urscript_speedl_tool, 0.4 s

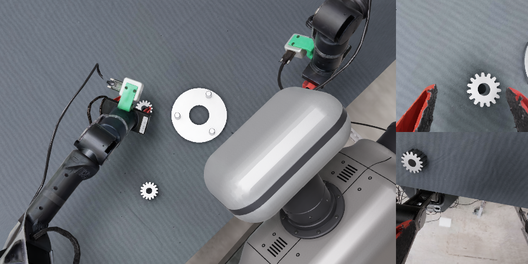R 272 1031 293, 12 98 -16, 58 6 81, 96. L -150 1139 257, 20 82 53, 94 0 -35, 63. Camera 1207, 0 99 17, 100 0 0

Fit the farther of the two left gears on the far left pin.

speedl(in_tool([0.000, 0.000, 0.000, 0.00, 0.00, 0.00]), a=5) # right
rq_move(0) # right
speedl(in_tool([0.002, 0.008, 0.007, 0.00, 0.00, 0.00]), a=5) # left
rq_move(86) # left
